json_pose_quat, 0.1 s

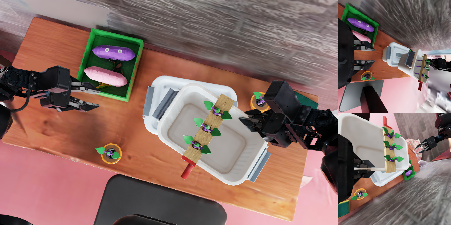R 369 -120 258, 7 62 -78, 94 -30 -15, 3. L 322 264 224, 16 -69 -71, -97 -23 0, 29. Camera 203 27 1049, 17 5 -99, 27 -96 0
{"right": {"position": [0.369, -0.120, 0.258], "rotation": [0.248, -0.776, -0.537, -0.220], "gripper": 0.003}, "left": {"position": [0.322, 0.264, 0.224], "rotation": [0.237, 0.723, -0.576, 0.301], "gripper": 0.029}}

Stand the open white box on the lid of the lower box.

{"right": {"position": [0.408, -0.084, 0.262], "rotation": [0.262, -0.730, -0.597, -0.204], "gripper": 0.000}, "left": {"rotation": [0.236, 0.723, -0.575, 0.301], "gripper": 0.030}}
